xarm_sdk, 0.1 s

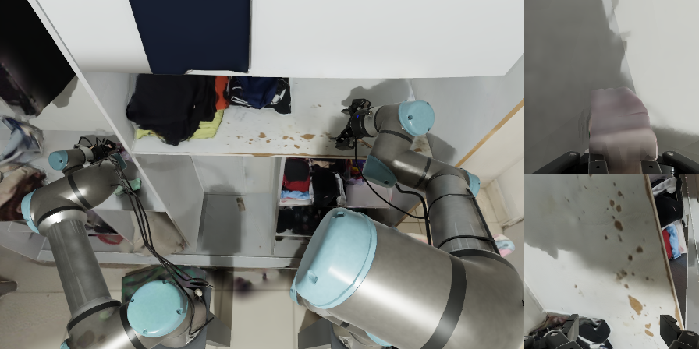R 527 -196 110, 55 33 -77, -83 34 -44, 88. L 739 736 -371, 65 -30 -70, 63 -29 72, 29. Camera -87 20 842, 51 1 -86, 3 -100 0
right.set_servo_cartesian([526.6, -196.2, 109.7, -150.3, 27.3, -97.8])
right.set_gripper_position(850)
left.set_servo_cartesian([739.2, 736.0, -371.5, 134.1, -0.1, 65.3])
left.set_gripper_position(284)

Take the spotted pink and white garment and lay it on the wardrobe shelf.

right.set_servo_cartesian([526.4, -196.0, 109.7, -150.2, 27.4, -97.8])
left.set_servo_cartesian([744.0, 733.7, -391.2, 134.1, 0.0, 65.2])
left.set_gripper_position(4)
